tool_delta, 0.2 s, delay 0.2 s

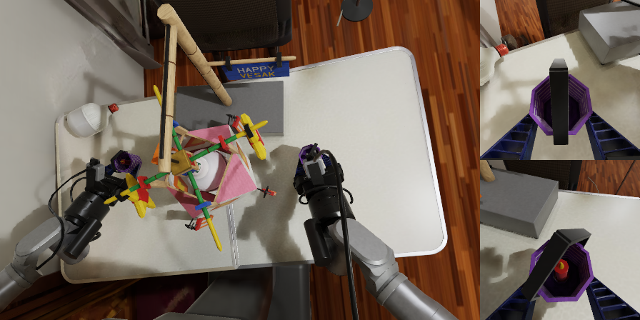R 44 820 99, -21 60 77, 95 -6 31, 58. L -506 806 93, 21 61 77, 95 5 -30, 58. Camera 903, -19 98 12, 98 19 0

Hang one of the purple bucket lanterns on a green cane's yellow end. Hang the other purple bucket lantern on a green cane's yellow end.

R507498466521500483494 L542500471486505507494
